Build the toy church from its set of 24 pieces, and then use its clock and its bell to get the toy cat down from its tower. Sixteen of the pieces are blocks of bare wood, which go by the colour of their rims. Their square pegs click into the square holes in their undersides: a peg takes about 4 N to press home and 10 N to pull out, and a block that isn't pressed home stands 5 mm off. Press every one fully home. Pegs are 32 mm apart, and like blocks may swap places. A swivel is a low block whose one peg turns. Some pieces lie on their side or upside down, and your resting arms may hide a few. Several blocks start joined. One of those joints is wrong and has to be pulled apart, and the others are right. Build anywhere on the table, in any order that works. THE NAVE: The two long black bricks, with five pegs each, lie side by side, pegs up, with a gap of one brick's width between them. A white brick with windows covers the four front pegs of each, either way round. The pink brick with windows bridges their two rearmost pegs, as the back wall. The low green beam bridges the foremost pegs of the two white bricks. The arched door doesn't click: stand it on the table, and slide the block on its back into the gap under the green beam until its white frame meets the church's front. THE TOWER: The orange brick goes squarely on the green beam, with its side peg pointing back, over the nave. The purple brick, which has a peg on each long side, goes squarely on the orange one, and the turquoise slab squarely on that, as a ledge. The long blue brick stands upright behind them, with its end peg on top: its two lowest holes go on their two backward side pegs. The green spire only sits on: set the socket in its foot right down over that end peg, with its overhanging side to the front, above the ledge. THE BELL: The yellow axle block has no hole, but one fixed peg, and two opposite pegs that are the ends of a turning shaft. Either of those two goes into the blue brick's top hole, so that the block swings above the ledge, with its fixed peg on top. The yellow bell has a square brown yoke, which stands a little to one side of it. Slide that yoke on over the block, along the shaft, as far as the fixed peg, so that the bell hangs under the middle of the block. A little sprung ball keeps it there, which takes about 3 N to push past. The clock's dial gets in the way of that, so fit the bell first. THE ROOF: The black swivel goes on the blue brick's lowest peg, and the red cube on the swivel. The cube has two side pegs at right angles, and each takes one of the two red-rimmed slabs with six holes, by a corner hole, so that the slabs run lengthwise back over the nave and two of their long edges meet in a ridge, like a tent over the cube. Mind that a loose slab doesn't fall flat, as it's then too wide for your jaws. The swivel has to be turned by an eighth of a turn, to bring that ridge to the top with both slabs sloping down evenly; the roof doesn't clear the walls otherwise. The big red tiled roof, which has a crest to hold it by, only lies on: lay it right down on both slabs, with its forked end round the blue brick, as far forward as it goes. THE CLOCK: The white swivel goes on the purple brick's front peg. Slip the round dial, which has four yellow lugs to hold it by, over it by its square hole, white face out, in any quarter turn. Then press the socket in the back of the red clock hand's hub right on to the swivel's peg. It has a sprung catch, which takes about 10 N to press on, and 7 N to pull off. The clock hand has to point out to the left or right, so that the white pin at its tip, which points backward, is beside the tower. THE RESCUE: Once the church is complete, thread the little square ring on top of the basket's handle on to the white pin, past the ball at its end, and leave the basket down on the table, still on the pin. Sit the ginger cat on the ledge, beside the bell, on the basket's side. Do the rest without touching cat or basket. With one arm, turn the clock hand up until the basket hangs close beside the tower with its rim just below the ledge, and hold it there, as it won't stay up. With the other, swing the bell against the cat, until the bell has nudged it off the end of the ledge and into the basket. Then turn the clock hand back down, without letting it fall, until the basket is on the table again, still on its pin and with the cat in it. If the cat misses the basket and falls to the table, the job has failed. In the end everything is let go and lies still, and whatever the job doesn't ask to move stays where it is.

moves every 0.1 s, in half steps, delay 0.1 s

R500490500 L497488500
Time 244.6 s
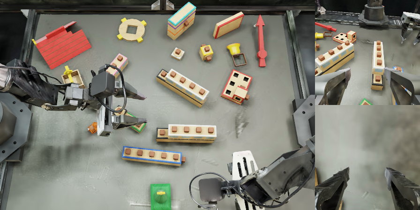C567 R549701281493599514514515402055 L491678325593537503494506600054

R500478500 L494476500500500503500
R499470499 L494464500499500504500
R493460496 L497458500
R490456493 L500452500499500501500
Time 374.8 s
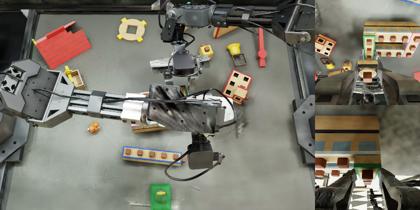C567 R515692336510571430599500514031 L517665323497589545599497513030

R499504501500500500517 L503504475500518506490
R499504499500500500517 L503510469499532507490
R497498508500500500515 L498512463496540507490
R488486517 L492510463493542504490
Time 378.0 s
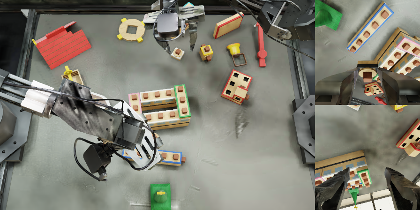C567 R514678367520587456597477500054 L497674304529594516554497416030

R490480518520508495500 L480532503500524503490
R491476523524510493500 L477536505500526503490
R490480513517506497500 L484532507500516503490
R490482513517506497500 L483532505500518503490
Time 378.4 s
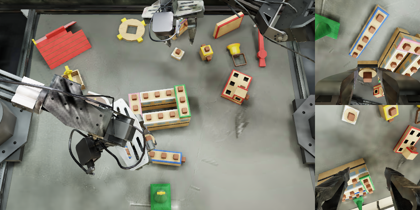C567 R514677371523591465596472491054 L494676304532594511541497409030

R490482518521510496500 L477536505500524503490
R490482521524510496500 L476536507501526501490
R488484522525512497500 L473538504503526500490
R490488524525512497500 L470538504503528500490
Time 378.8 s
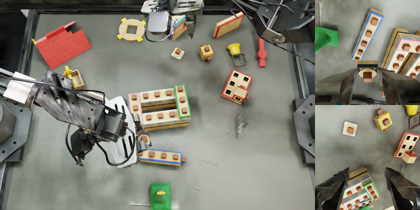C567 R514675376525594476593470480054 L491678304535593506526496404030

R488488522523512497500 L470538504503526500490
R488492522525512497500 L472540508503524500490
R490494524525514497500 L470540507503526500490
R487494524527512499500 L472538508504524499490
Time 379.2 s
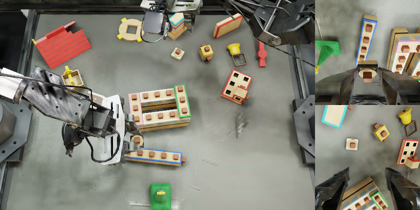C567 R514676382528595487589469467054 L487680304540592501508498400030

R486496522525512500500 L470542507504520499490
R486496525525512500500 L473544507503518500490
R486498525525512500500 L473544507503518500490
R487496527527512502500 L480550505503510503490
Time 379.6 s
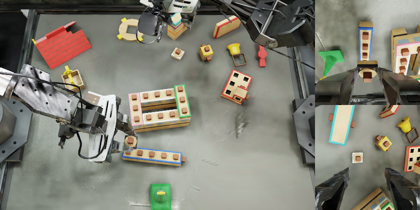C567 R514677387531595499585472455054 L483682304544590497493500400030

R486498525527510502500 L486558505501504504490
R486496525527510502500 L489560503503502506490
R486496525530510502500 L487560504503500509490
R484492527530510505500 L489554503501500510490
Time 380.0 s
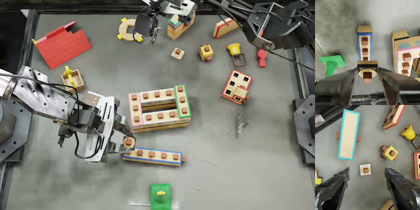C567 R514678393533594512580479444054 L482686304547588495489500401030

R486492525528508503500 L489552500501498510490
R489494514518504502500 L487544501501498510490
R487494513516504502500 L487544498501500510490
R489492514517504503500 L487546498501500510490
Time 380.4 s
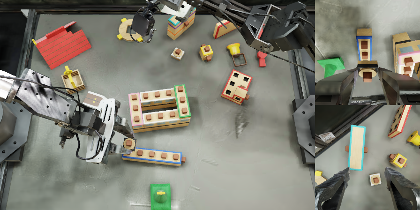C567 R513679398534591523577487437054 L482689304547588495489501401030

R486490517521506504500 L487548498501500510490
R484488513518504504500 L487544498501498510490
R487494507513502504500 L487542498501498510490
R489498506508500506500 L487538498501498510490
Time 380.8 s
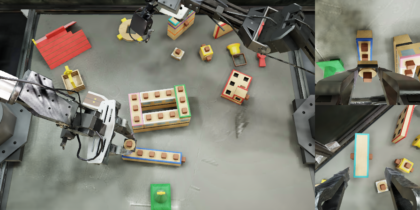C567 R513679402536588531574493433054 L482690304547588495489501401030

R491498506507500504500 L486536497501500510490
R496496504507500504500 L486534497501500510490
R496494504506500506500 L484536498501500510490
R496492504506500506500 L489526497501500507490
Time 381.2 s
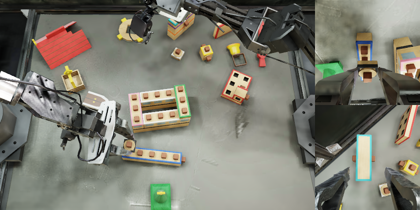C567 R513682403537587533573495432054 L482692304545589496489501401030

R496484507506500506500 L493516499
R496480507506500506500 L497508500
R494476503506500509500
R497480503504500507500
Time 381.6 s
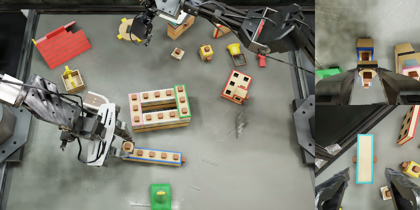C567 R513685404537586535573496432054 L481695304543590496489501401030

R496478504504500507500
R497478506504500507500
R497480506504502507500
R497480506503502509500
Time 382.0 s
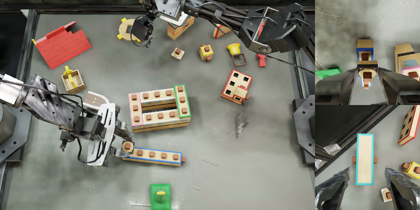C567 R513686404537586535574496433054 L481695304543590496489501401030

R499482504501500507500
R499478504503500506500
R496472504504500507500
R494470503504500507500
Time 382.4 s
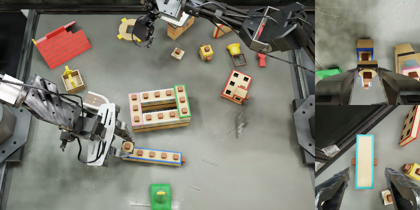C567 R514688405537586535573496432054 L481695304543590496489501401030

R493472501503500509500
R493470501503500509500
R493470501503500509500
R496476501503502506500
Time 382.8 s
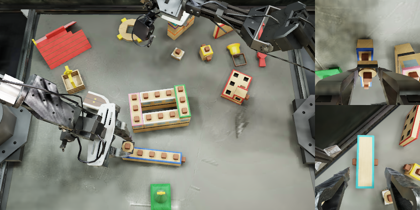C567 R514686405536586536574497432054 L481695304543590496489501401030

R497488500
R497492500
R496494501
R496494501
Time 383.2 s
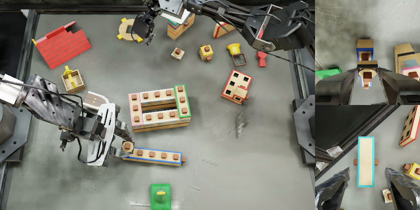C567 R514685405535587536573499432054 L481695304543590496489501401030

hold
hold
hold
hold
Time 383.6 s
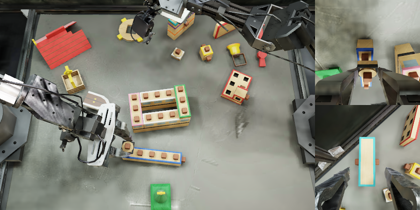C567 R513684405534587536573500432054 L481695304543590496489501401030

hold
L500504497
L499508496
L499512493
L499512490
L500510494
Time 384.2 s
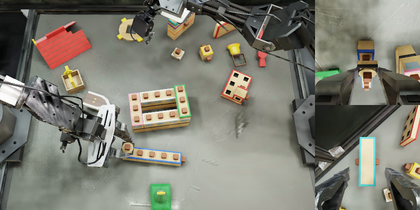C567 R513684405534587536573500432054 L481696304543590496490501401030

L500506497
L500502497
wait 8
L499500501
L499502501
hold
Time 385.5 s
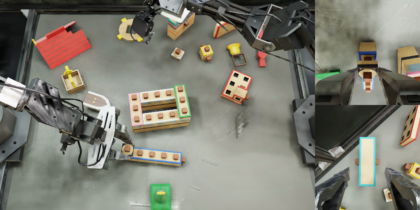C567 R513684405534587536573500432054 L480697303543590496489501401030

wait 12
L501502501
L501506501
L500508503
L497508503
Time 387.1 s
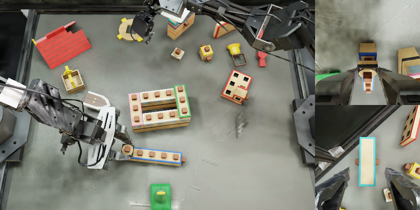C567 R513684405534587536573500432054 L480698303543590496489501401030

L494508503500500503490
L493508504
L496506504
L497504503
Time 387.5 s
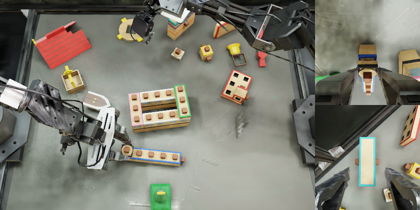C567 R513684405534587536573500432054 L480699303542591496489501401030

L499502504
L499502504
L499504504
L499502504
L499502504
L500502503
hold
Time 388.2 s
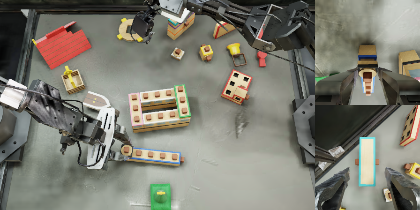C567 R513684405534587536573500432054 L480699303542591496489500401030

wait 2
L497506503500500503490
L493512504
L491514503501500504490
L491514506
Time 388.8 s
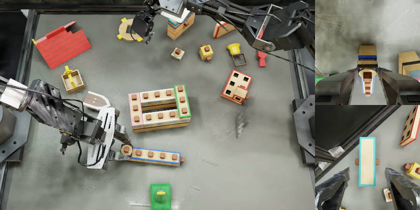C567 R513684405534587536573500432054 L480700303542591496489500401030

L489518506503500506490
L487520504503498509490
L486520505503500509490
L487520504501500507490
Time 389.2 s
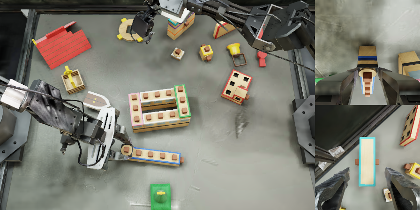C567 R513684405534587536573500432054 L479700303542591496489501401030

L487520504501498507490
L487520504501498507490
L487518504501498507490
L487518504501500507490
L487518504501500507490
L487518504501498507490
L487520504501500507490
L486520505503500509490
L487518504503500506490
L487518504501498507490
L486518503501498507490
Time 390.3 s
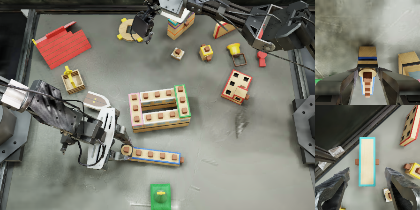C567 R513684405534587536573500432054 L479700303541591496488501401030

L487516504503498506490
L487516504501498507490
L487516504501498507490
L489514503500498506490
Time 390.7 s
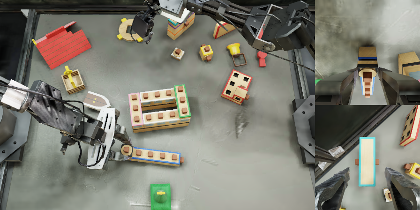C567 R513684405534587536573500432054 L479700303541591496489501401030

L487516504501498507490
L487514504501498507490
L489512503
L489512503
L489512503
L489512503
L489514503
L489512503
L489514503
L489512503
L489512503
L489512503
R501508501 L489514503
R504516504 L489514503
R508518506 L489514503
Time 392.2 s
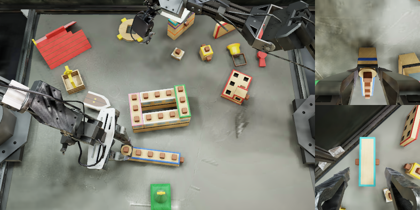C567 R513684405534587536573500432054 L479701303541591496489501401030

R511518509 L487514504
R510514507 L489512503
R508510506 L489514503
R508506506 L489514503
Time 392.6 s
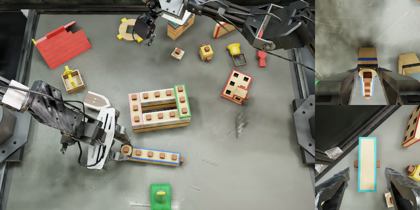C567 R514688407534587536573499432054 L479701303541591496489501401030

R506506503 L490512501
R507504504 L489514503
R506502503 L489512503
R507502504 L489512503
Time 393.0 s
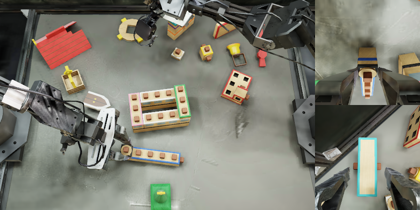C567 R515690407535587536573499432054 L479701303541591496489501401030

R507502504 L489514506
R506502506 L489514503
R507502507 L489514503
R507500504 L489514503
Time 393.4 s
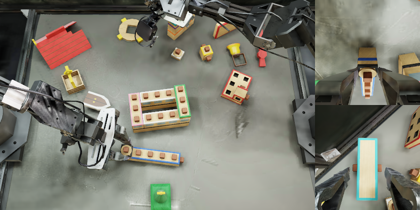C567 R516692408535587536573499432054 L479701303541591496489501401030

R507500504 L489512503
R506500503 L489514503
R506500503 L489514503
R507500504 L489512503
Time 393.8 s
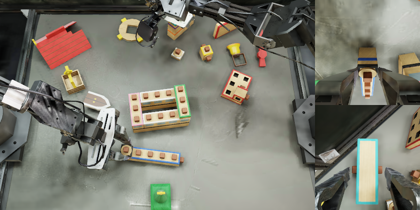C567 R516693409535587536573499432054 L479701303541591496489501401030

R504498504 L489512503
R503494503 L489512503
R504494501 L489514503
R503492500 L489514503
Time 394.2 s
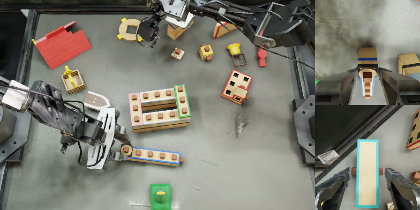C567 R517694409535587536573499432054 L479701303541591496489501401030

R504492501 L487514504
R503492500 L489514503
R501490501 L490512504
R501492501 L489514503
R500492500 L489514506
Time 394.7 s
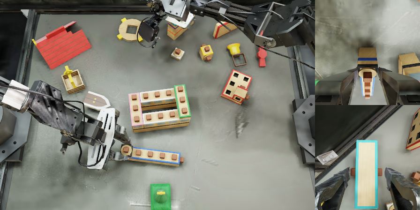C567 R517694409535587536573499432054 L479701303541591496489501401030

R500496500 L489512503
L489514503
L489514503
L489514503
L489514503
R500500500500498500460 L489514503
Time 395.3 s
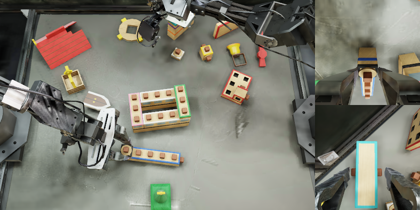C567 R517694409534587536573499432054 L479701303541591496489501401030

R499498501500498500460 L491512503
R500498500500500500460 L489512503
R499500499500500500469 L487514504
R499498501500500500469 L489512503
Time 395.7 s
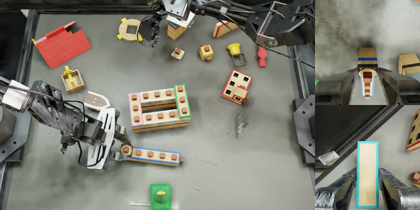C567 R517693409534587536573500432031 L479701303541591496489501401030

R499500499500498500469 L489514503
L489512503
L489514503
L489514503
L489512503
L489512503
L489512503
L489514503
L489512503
L489514503
L489512503
L489514503
L489512503
L489512506
L489512503
L489514503
L490514504
L489512503
L491512503
L489514503
L489514503
L491512503
L489512503
L489512503
L487514504
L489514503
L489512503
L489514503
L489512503
L489514503
L489514503
L490512504
L489512503
L489512503
R496488501 L493508501500500503490
R496476504501502504490 L497502500
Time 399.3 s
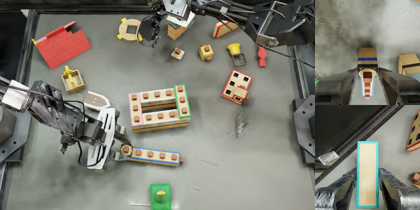C567 R517693409534587537574500432031 L479701303541591496489501401030

R493472504503502506490 L499498499500500500490
R493466504
R493460504
R494458503501500504490
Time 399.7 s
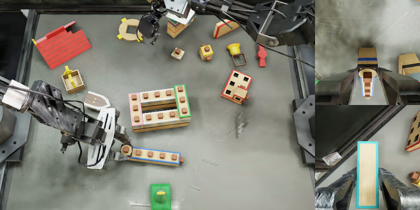C567 R517690410533587537573501432031 L479701303541591496489501401030

R494456503
R496454501
R496456501
R496464501
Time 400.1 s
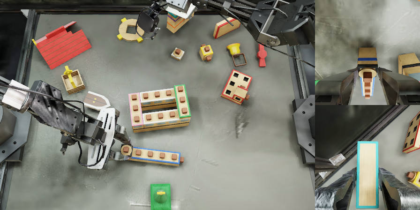C567 R516684410533587537574501432031 L479701303541591496489501401030

R494464500 L499500501500500500518
R494462497 L497500500500500500518
R494456497501498504490 L499498499500500500515
R494466497 L506496497
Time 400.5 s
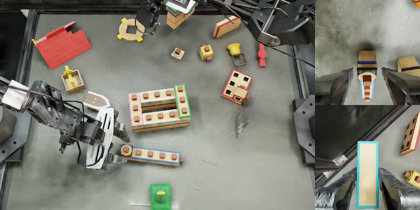C567 R516679410533587537574501432031 L478702304540592497489501401046

R489468489503494506490 L501488496
R486472480503492503490 L497482497
R483474472503488503490 L493476496
R485482473501490501490 L496478496
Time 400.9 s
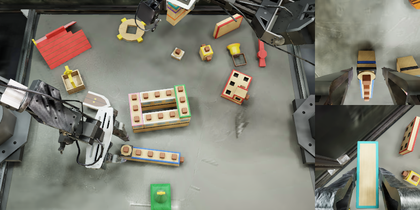C567 R516674409530587538575503434031 L477701304539592497489501401047

R485486473501490501490 L492476497
R486486472501490501490 L490468496
R486484469501488501490 L486466494
R488486473501490501490 L489472494
